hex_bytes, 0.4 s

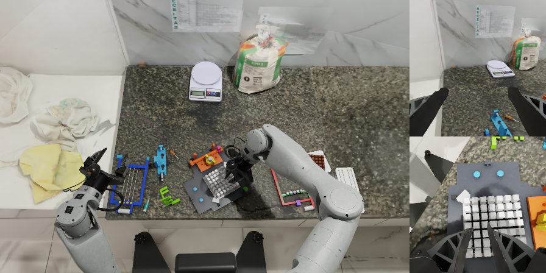R 111 1143 422, -38 90 -22, -47 2 88, 25. L -288 964 448, 26 25 93, 96 -3 -27, 82. Camera 1236, 2 88 47, 100 -2 0

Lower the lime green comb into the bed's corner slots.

A1A89B9F67F99B8860B22800800800800800800000
